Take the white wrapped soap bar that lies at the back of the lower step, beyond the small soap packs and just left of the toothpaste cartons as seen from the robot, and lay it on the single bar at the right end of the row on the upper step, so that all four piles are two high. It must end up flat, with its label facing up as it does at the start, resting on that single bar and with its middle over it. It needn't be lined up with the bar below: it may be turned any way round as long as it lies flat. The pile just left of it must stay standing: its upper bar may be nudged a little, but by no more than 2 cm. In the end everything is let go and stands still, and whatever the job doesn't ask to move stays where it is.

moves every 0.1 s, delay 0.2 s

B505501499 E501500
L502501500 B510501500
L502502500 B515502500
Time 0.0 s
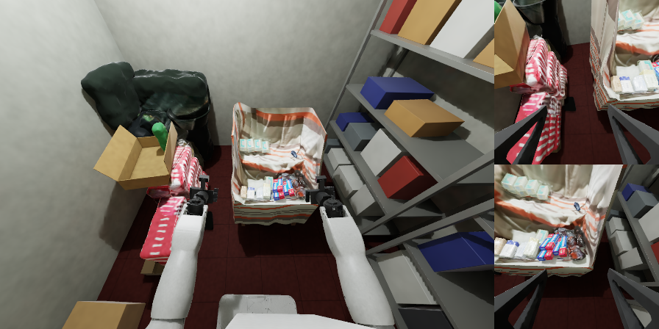C549 R591677363509560580599484501089e582649212 L446680366495561579599513496089e451649215 E500549

L502502500 B518503500
B520503500
B520504500
B520503500
B520504500
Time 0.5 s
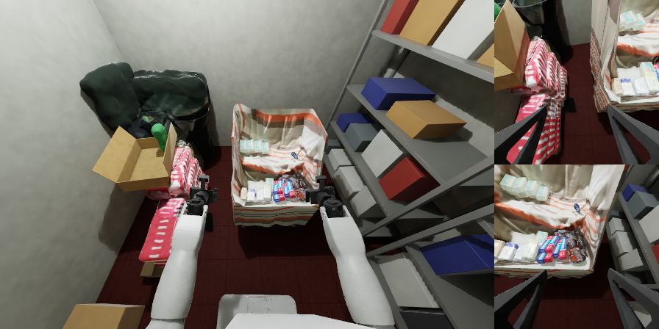C549 R591677363509560580599484501089e582649211 L446680366495561579599513496089e451649214 E500549

B520503500
B520504500
B520503500
B520504500
B521503500
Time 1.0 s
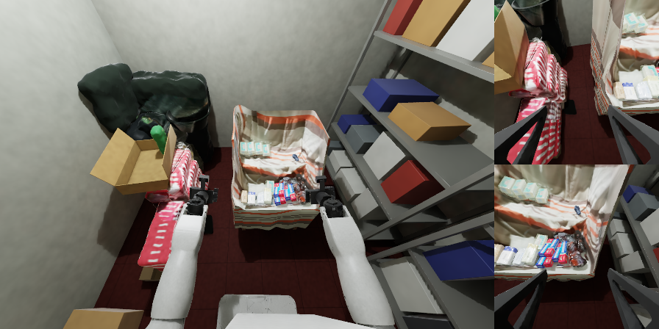C549 R591677363509560580599484501089e582649212 L446680366495561579599513496089e451649214 E500549

B521504500
B521503500
B520503500
B520503500
B520504500
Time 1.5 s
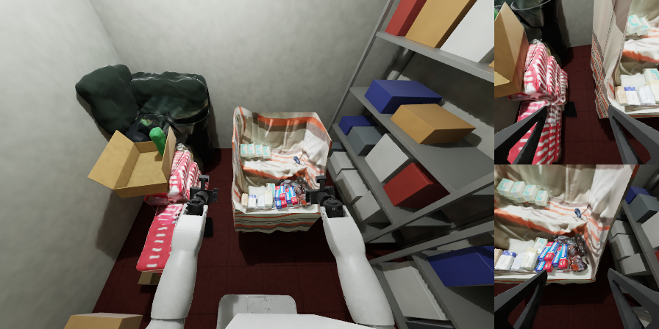C549 R591677363509560580599484501089e582649211 L446680365495561579599513496089e451649214 E500549

B520504500
B520504500
B520504500
B520503500
B520503500
